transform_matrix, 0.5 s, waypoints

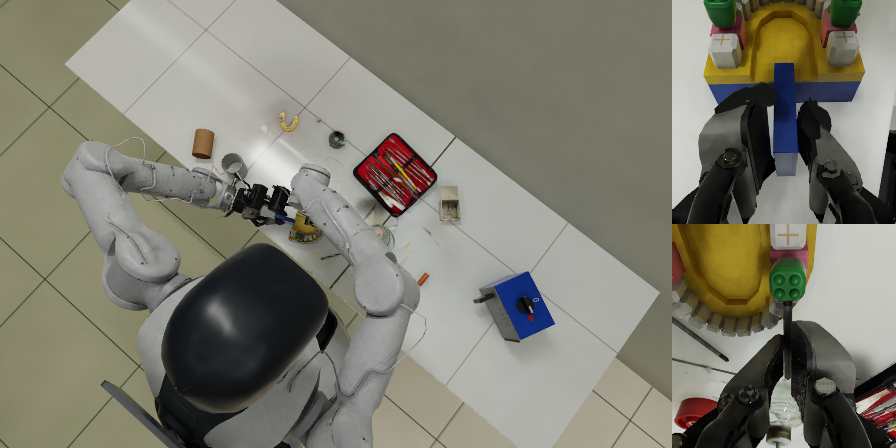R 359 117 74, 2 -5 -100, 92 38 0, 4. L 285 199 29, 36 -90 -26, -93 -37 1, 13. Camera 172 -92 1348, 15 12 -98, 64 -77 0
right matrix: -0.384 0.923 0.018 0.359 0.922 0.385 -0.045 0.117 -0.049 -0.001 -0.999 0.074; gripper: 0.004
left matrix: 0.102 -0.928 0.359 0.285 -0.239 -0.373 -0.896 0.199 0.966 0.006 -0.259 0.029; gripper: 0.013

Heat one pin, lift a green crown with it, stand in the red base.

right matrix: -0.295 0.955 -0.016 0.357 0.948 0.295 0.120 0.105 0.120 0.020 -0.993 0.102; gripper: 0.000
left matrix: 0.098 -0.929 0.356 0.285 -0.244 -0.369 -0.897 0.199 0.965 0.001 -0.263 0.030; gripper: 0.000
